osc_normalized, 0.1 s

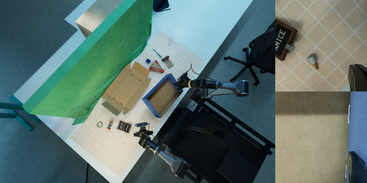R 248 -191 176, 56 17 -81, -7 -97 -25, 8. L 226 280 143, 14 -14 -98, -69 -73 1, 0. Camera 319 238 1218, 13 -16 -98, -78 -63 0

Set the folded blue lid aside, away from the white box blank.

[-0.009, -0.088, 0.006, 0.002, -0.013, -0.070, 1.00, 0.000, 0.000, 0.000, 0.000, 0.000, 0.000, 1.00]
